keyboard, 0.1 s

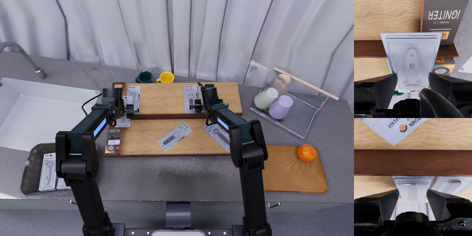R 133 929 569, 0 77 64, -100 1 -1, 51. L -256 883 505, 0 86 50, -100 0 0, 48. Camera 1035, -1 88 47, 100 1 0

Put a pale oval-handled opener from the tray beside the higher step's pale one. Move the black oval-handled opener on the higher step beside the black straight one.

R> x41 L> d11 w10 e1 x42
